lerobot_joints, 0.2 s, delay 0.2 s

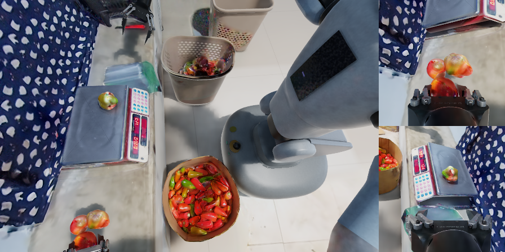R joints -119 -18 78 77 47 11 -51, 582 -378 236, 45 54 -71, 89 -22 40, 87. L joints -4 -47 12 -60 13 3 70, 713 318 169, 48 -34 -81, -87 -8 -48, 56. Camera 418 247 750, -4 -39 -92, -100 9 0
{"right_j1.pos": -118.7, "right_j2.pos": -18.4, "right_j3.pos": 77.6, "right_j4.pos": 76.6, "right_j5.pos": 46.9, "right_j6.pos": 10.7, "right_j7.pos": -51.0, "right_grip.pos": 84, "left_j1.pos": -4.4, "left_j2.pos": -46.7, "left_j3.pos": 12.3, "left_j4.pos": -60.3, "left_j5.pos": 12.5, "left_j6.pos": 3.4, "left_j7.pos": 69.5, "left_grip.pos": 54}

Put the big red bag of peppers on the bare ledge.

{"right_j1.pos": -118.7, "right_j2.pos": -18.4, "right_j3.pos": 77.6, "right_j4.pos": 76.6, "right_j5.pos": 46.9, "right_j6.pos": 10.7, "right_j7.pos": -51.0, "right_grip.pos": 85, "left_j1.pos": 0.6, "left_j2.pos": -43.3, "left_j3.pos": 10.9, "left_j4.pos": -51.3, "left_j5.pos": 11.8, "left_j6.pos": -5.9, "left_j7.pos": 63.1, "left_grip.pos": 24}
